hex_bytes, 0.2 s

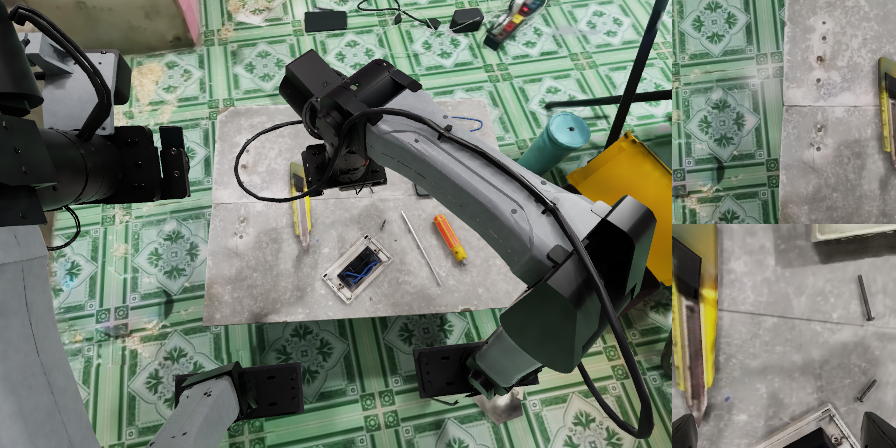R 32 540 239, -2 99 12, 98 0 19, 68. L -203 370 179, -5 89 46, 100 1 8, 97. Camera 668, 4 95 29, 100 -4 0

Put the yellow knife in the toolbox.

84A6E880581080A8284F7800800800800800800005
